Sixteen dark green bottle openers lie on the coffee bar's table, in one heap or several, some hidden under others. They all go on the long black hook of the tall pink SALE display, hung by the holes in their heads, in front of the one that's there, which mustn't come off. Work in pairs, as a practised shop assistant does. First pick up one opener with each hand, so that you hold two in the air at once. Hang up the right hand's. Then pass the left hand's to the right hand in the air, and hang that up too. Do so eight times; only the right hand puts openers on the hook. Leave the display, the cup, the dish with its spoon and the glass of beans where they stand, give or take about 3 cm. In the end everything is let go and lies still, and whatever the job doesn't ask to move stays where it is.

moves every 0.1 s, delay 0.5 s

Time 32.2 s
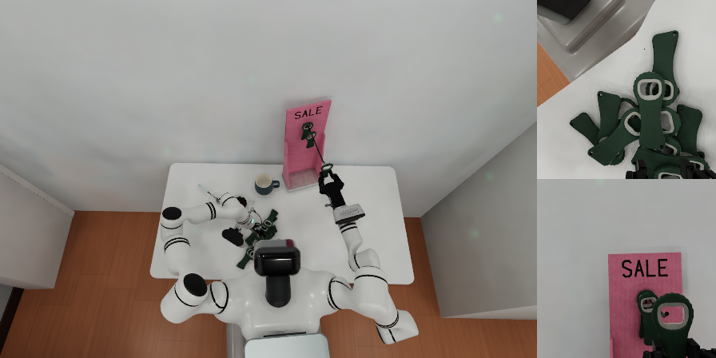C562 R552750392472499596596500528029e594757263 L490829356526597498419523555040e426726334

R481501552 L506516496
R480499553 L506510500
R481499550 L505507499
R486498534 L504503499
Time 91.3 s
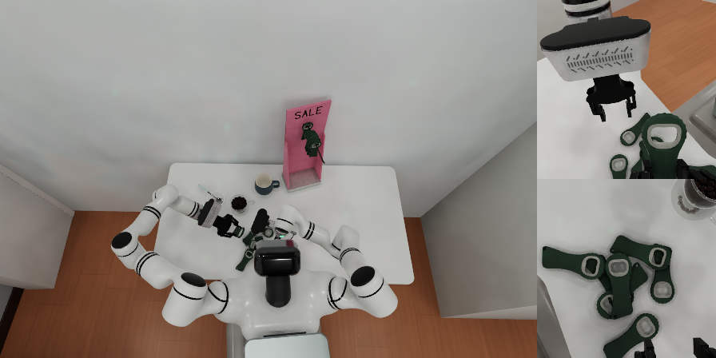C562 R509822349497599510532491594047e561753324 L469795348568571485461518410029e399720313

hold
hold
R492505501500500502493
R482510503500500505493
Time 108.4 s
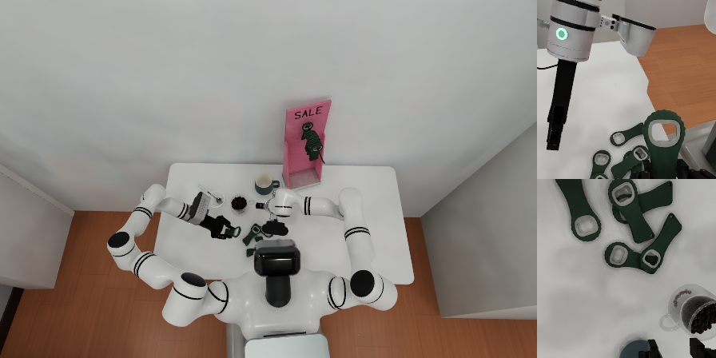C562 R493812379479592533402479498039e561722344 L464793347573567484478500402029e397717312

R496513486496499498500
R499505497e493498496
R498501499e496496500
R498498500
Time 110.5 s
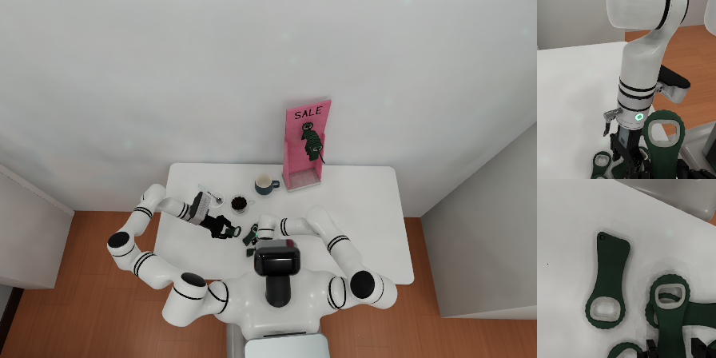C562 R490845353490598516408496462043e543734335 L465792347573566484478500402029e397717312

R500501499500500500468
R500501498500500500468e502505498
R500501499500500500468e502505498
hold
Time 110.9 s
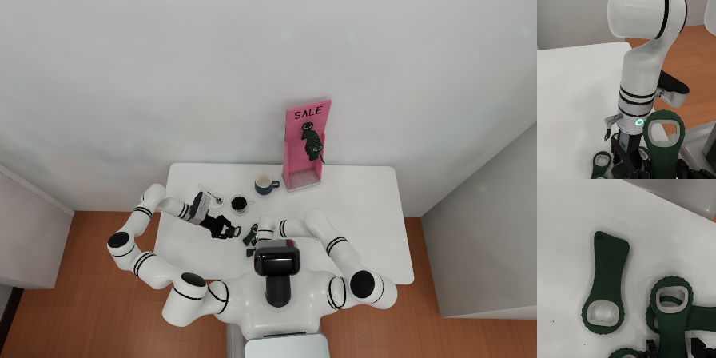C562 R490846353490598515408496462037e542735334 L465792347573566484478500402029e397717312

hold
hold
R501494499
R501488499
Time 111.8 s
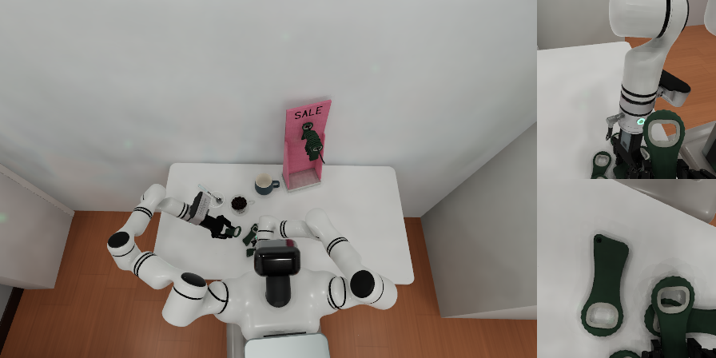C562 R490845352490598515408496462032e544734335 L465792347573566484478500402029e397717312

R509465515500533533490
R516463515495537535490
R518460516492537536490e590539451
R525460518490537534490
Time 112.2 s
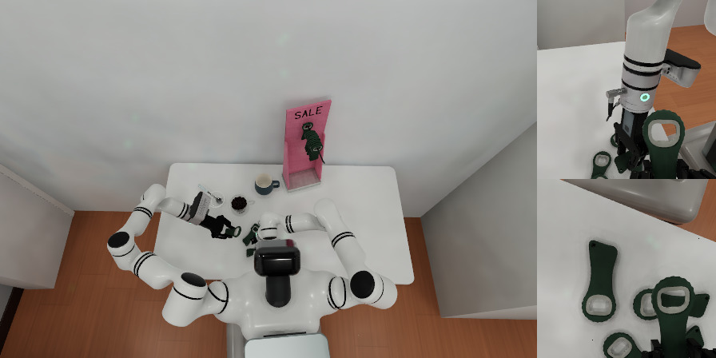C562 R489830351480596517406486470032e556731339 L465792347573566484478500402029e397717312

R530461517487537533490
R533461519485535532490
R535463520485533531490
R538464522485532530490
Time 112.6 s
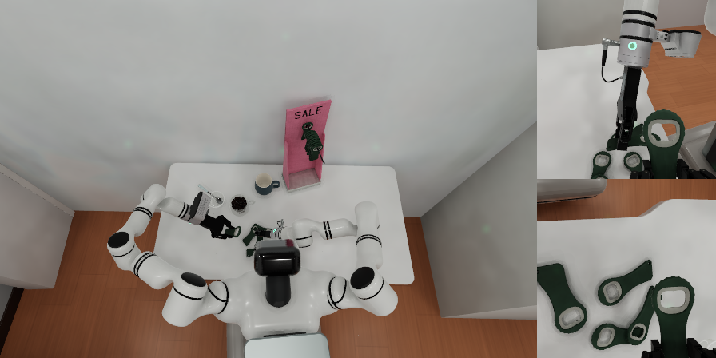C562 R491817354451582529417446511032e583736334 L465792347573566484478500402029e397717312

R539464523484532530490
R541465526485531529490
R541465526486530529490
R542465528487530529490
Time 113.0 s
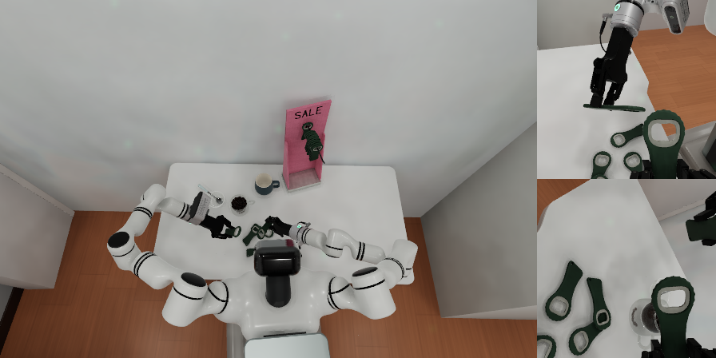C562 R501800361435560546468423555032e606747306 L465792347573566484478500402029e397717312

R544465529489529529490
R546464531492529529490e472514462
R548463532494530529490
R547462531498529529490
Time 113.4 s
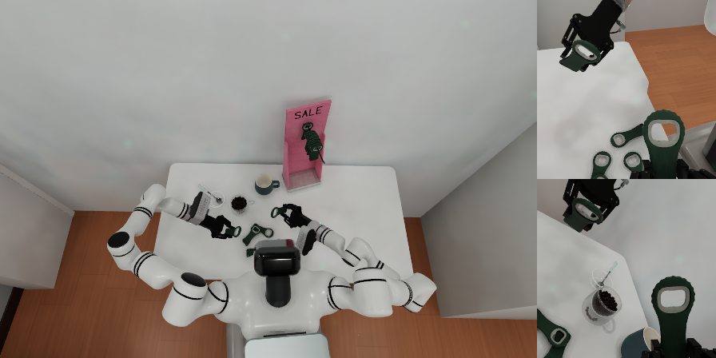C562 R517785370437542565530436570032e610749282 L465792347573566484478500402029e397717312

R547462530501528528490
R537471522502521521490
R525479514503514513490
R514491506501507506490e489503499
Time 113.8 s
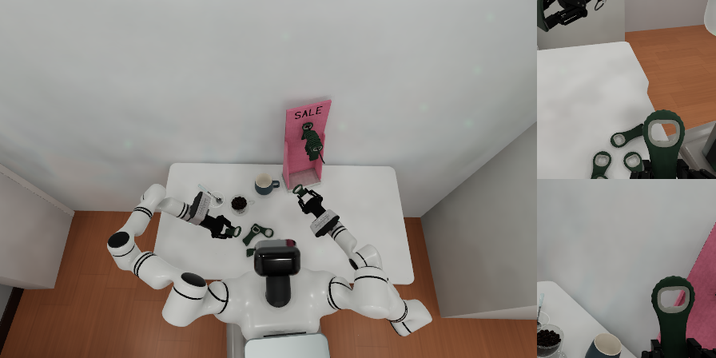C562 R535770382453528584578468554032e601754267 L465792347573566484478500402029e397717312

R508496502500503502490e501500500
R503499500
R502499500
R502500501
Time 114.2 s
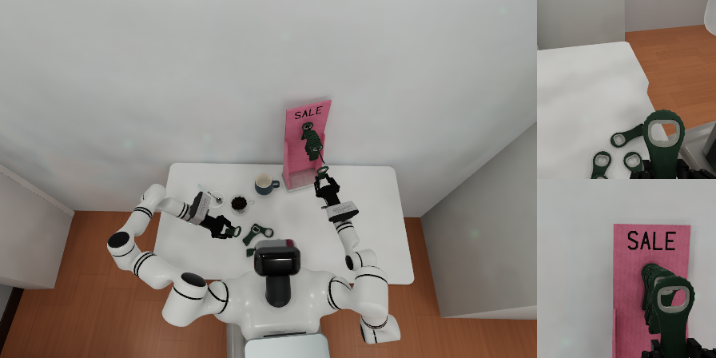C562 R550757391475514596597498525032e582761261 L465792347573566484478500402029e397717312

R502500501
R502500500
R502500500
R502500500
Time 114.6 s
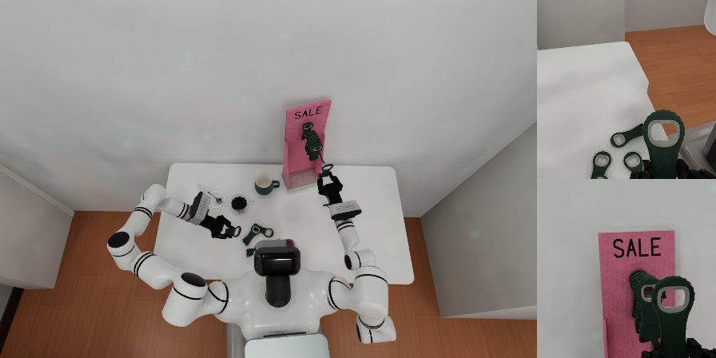C562 R553755392478512597598502521032e579762261 L465792347573566484478500402029e397717312

R502501500
hold
hold
hold
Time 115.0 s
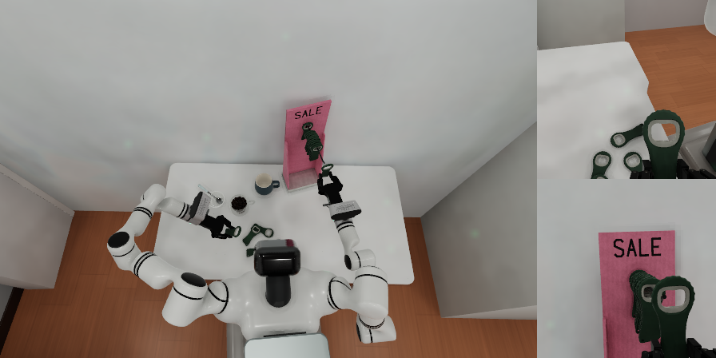C562 R553755392479512597598501521032e579762261 L465792347573566484478500402029e397717312

hold
R498501504500500499490 L508495500499500497490
R496501507501499499490 L516490500498501495490
R492503514 L536479499497501489490
R490504519501498499490 L551470499497502485490
R487505527e504507532 L560464497496503482490
R486505532e502507536 L562462497496503481490
R486503534 L563462496496503481490
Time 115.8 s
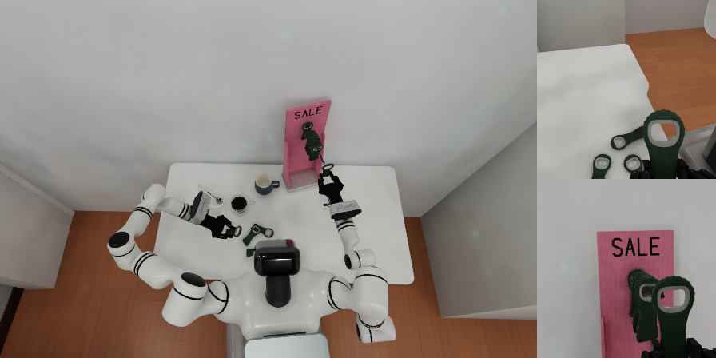C562 R553755393479512597598500521032e579762262 L466791347574565483478500402029e398717313

R485500533 L563462497496503482490
R488499521 L563462497496503481490
R492498509 L563461496496502481490
R497499502500499501514e508498506 L560464497495502482490
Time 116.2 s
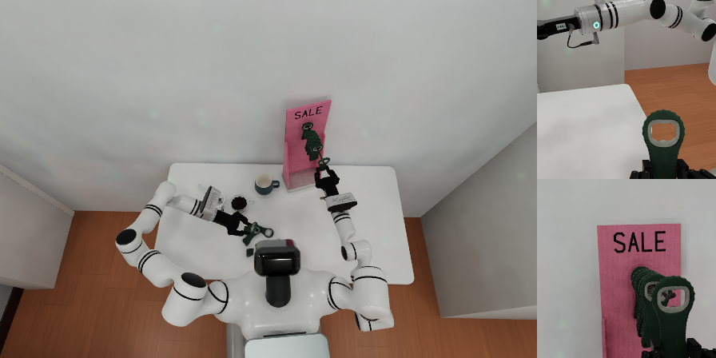C562 R550758402478512597597500522032e580765271 L486779346585547478476499403029e402722316

R498500500500499500514e510498504 L558464496496503483490
R501500493500499498512 L543475497497502488490
R503501486 L528483497498501492490e520515503
R508502470500499500500 L512493500499500496490e511509500
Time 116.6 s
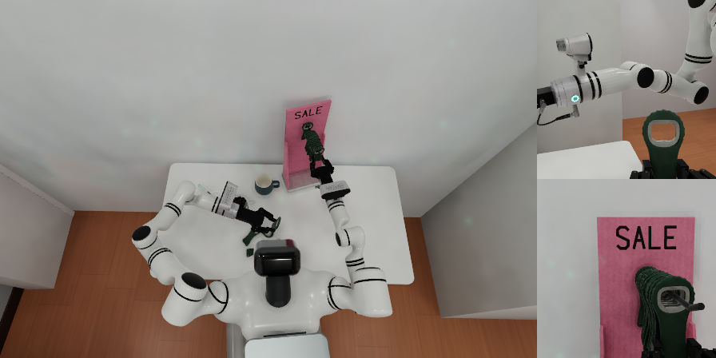C562 R547759412477512597597499523032e579766282 L510764344594523473473499404029e410730321

R511504457500498500500 L505499499
R507503446502489501506e558465456
R501503440503480502506e584443468
R496502435504471499500
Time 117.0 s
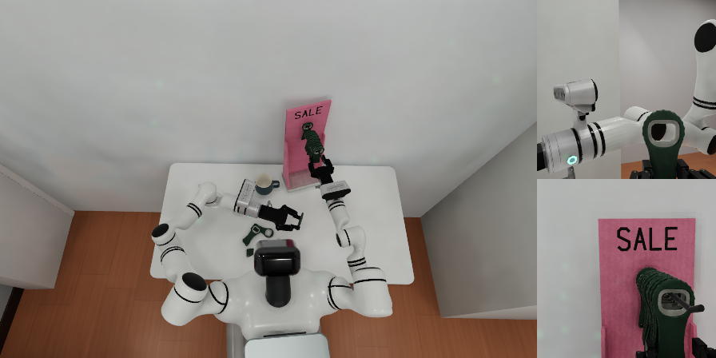C562 R547759411477512597597499524045e583765280 L529751342595503470470500405029e421737325

R490502432504466498500
R490501431503465499500e558422533
R488499431503464500500e538439542
R492494438503466501500
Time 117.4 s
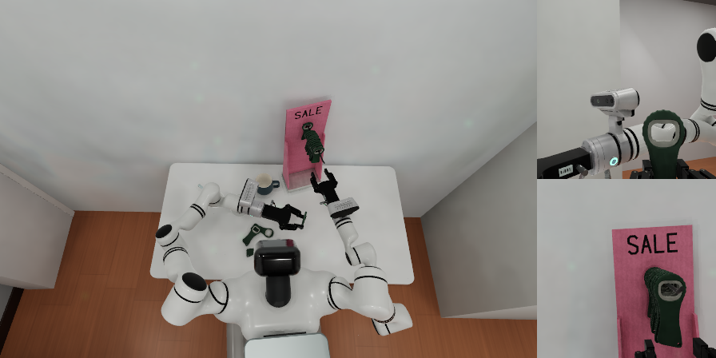C562 R547758393466508594594503534048e596756267 L531750342596500470470500404029e423739324

R488496438503466500500
R491497454502476500500
R494498471502484500500
R497500487501493500500
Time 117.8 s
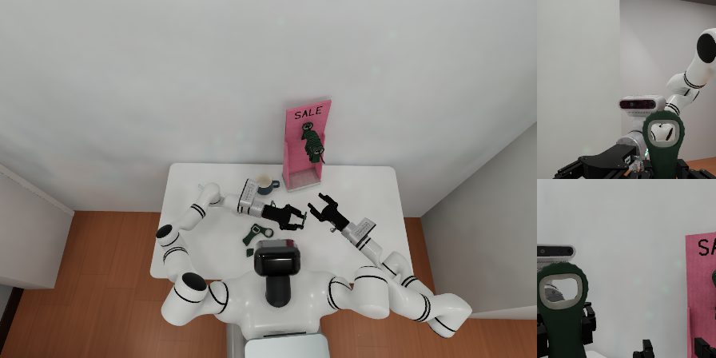C562 R541759365427503568568502573050e622729269 L531750342595500470470500405029e423739324

R498500496
R499501499
hold
hold
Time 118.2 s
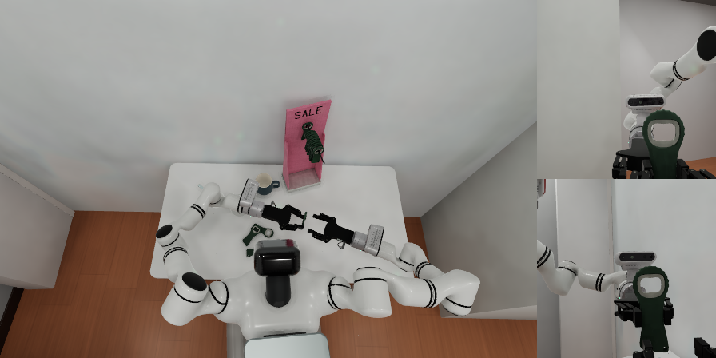C562 R537757342406500533533501594050e628719281 L531750342595500470470500405029e423739324

hold
R496501501500499501500
R492501502
R484500504500499503500
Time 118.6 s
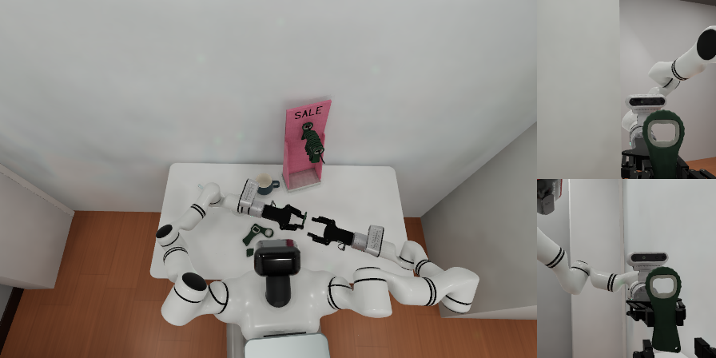C562 R536757341405500531531500595050e628719282 L531750342595500470470500405029e423739324

R478500504499498504500
R482499503499498503500
R490498503
R495498501
R497499500
R498499500500500501460
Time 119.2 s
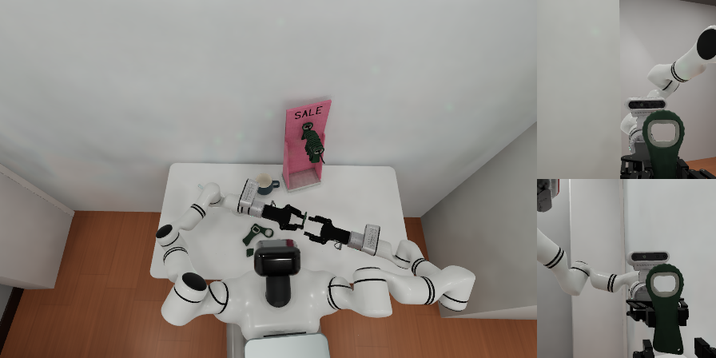C562 R532758343405498530530501595050e627722284 L531750342595500470470500405029e423739324

R499499500500500501460
R500499500500500500461
R500499500500500500465
R500500500500500500465
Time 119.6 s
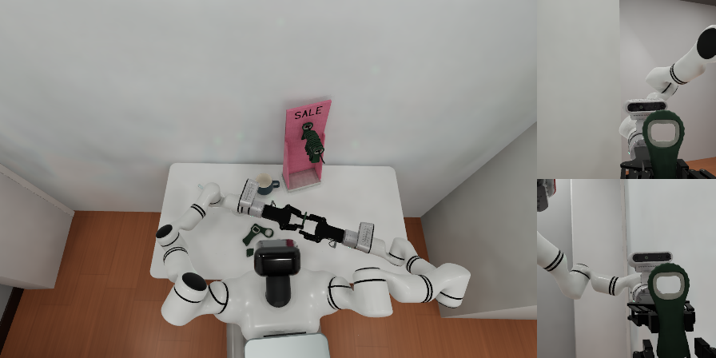C562 R529758344404497529529501596050e626724286 L531750342595500470470500405029e423739324

R500500500500500500465
L497500500500500500522
L495500501500500500522
R504500499 L485501503500500500519
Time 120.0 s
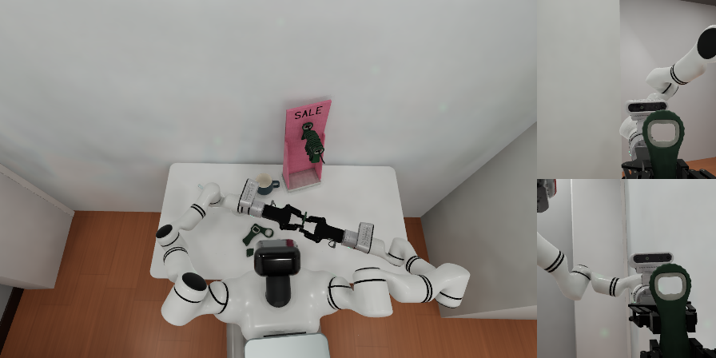C562 R529757344404496529529502596035e626725286 L531750342595500470470500405029e423739324

R509500498 L477502508
R516501502500502500490 L470513509502499508500
R519501506500505500490 L467524508503499515500
R520501524500515500490 L462539505501498525490
R519501539500523499490 L459548503498496533490
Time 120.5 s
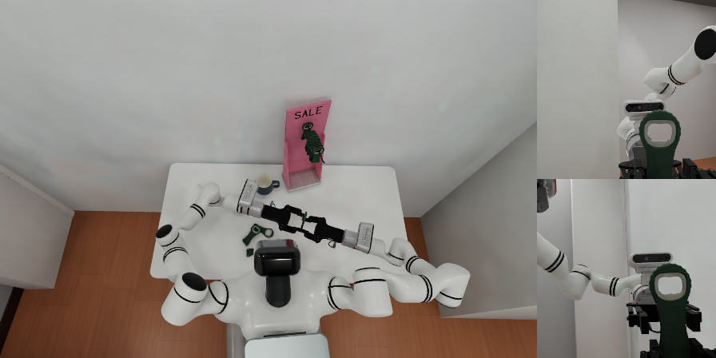C562 R529757343404496529529502596035e626724286 L530750342595500469469500405048e422738324

R519501551499530499490 L456552505494491537493
R520501556498533500490 L455552506490487538500
R520502558498534501490 L454552506490483538500
R520501557498534500490 L455550506492481537500
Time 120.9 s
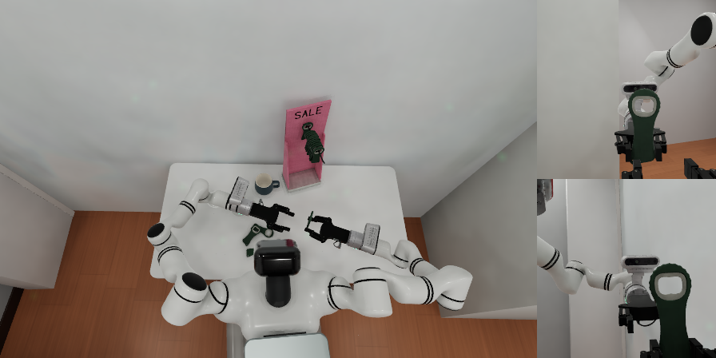C562 R536758347408496538538501593035e626724281 L517760344593519470470494405047e415730324

R518500554498532501490 L455548506494478536500
R517500550498530502490 L456547507497476535500
R511500536498521503490 L460548507501476532500e523468520
R504497515499509503490 L479527507504487518500e517485514
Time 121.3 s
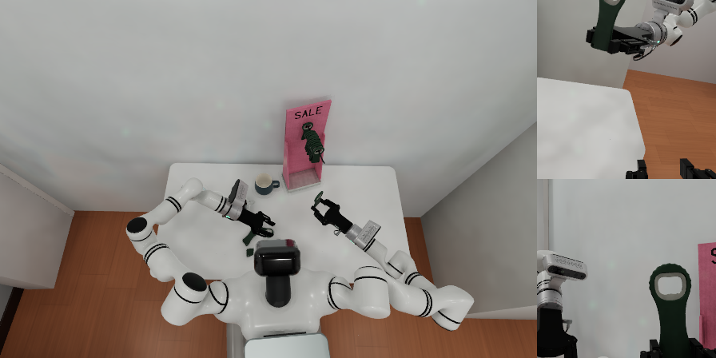C562 R544758367429498570570499571035e621730270 L502780345578557476492472404040e407716324

R504498510500506501490 L484528504503489515500
R504499507501505500490 L486525503501488513500
R500498503 L487543500503491513500
L485565502504485515500
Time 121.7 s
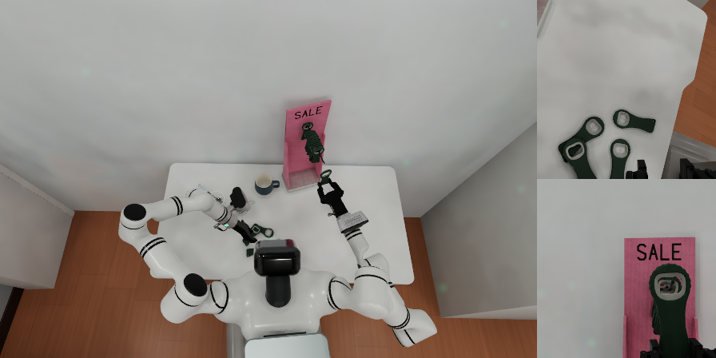C562 R552759388464500593593499536035e602751260 L483802345544589491542470414040e409700328

L491557496502493511500
L505536497501501503500
L502517497
L500506496
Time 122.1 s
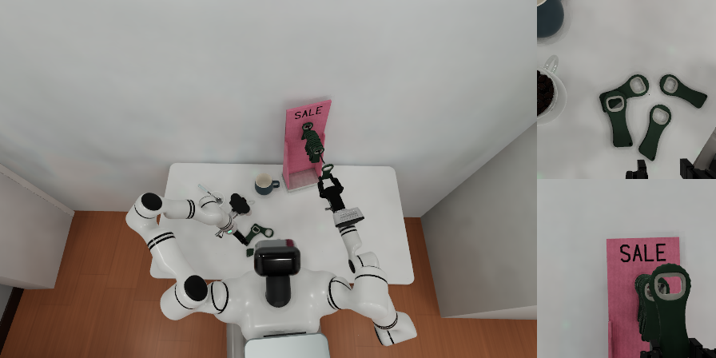C562 R553758391472500596596500528035e592757260 L473815347522597501566486426040e419697334

L502501499
hold
hold
hold
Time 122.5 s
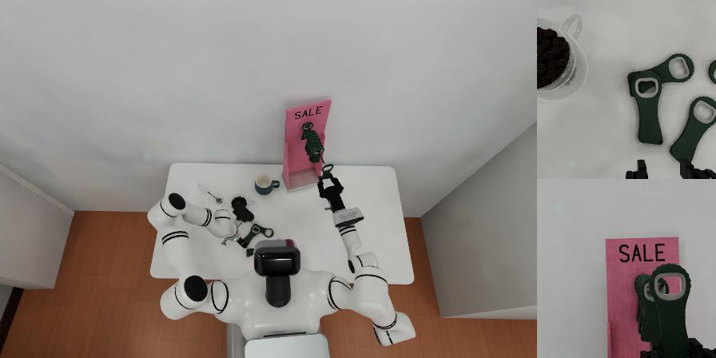C562 R553759391472500596596501528035e592757260 L470834348510599506574497433040e429709339

hold
hold
hold
hold
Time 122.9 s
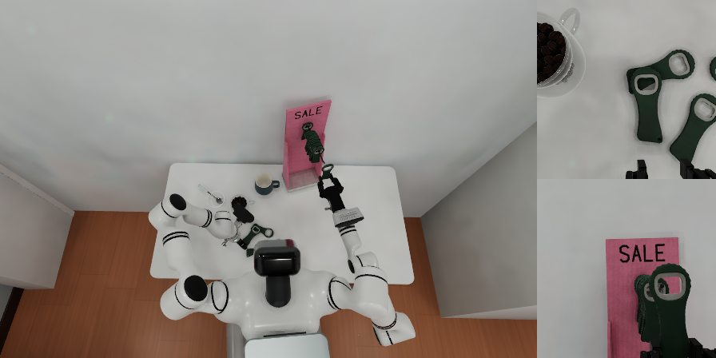C562 R553758391472500596596500528035e591757260 L470835347510599506574497433040e430710339

L506504508500500501500
L512509516500499503500
R497501505499500500490 L520517526501499505500
R494502510498501500490 L525523530501500506500
R490503518 L520524518500500504500
R489505523 L511523504
R487507531 L502517498
R485506536 L500512497
R485503530 L500506498
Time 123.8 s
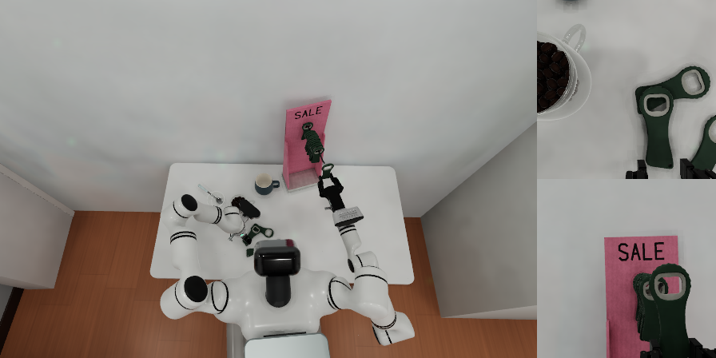C562 R553759393473501596596500527035e591758262 L474840356505600507575501434040e437715340

R487501523 L500503499
R493499512500500500514 L500501499500500500460
R496500504499500500514 L500501499500500500460
R498500501500499500512 L499500499500501500472
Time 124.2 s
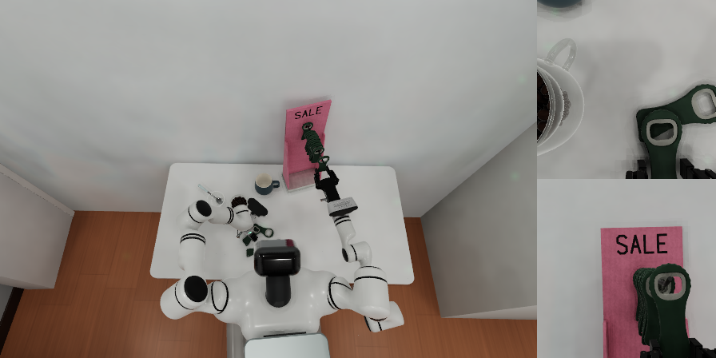C562 R550762403474502597597501526035e586763270 L479847359502600507575503434040e445723340

L499500499500501500472
L499500499500500501472
R498501500
hold
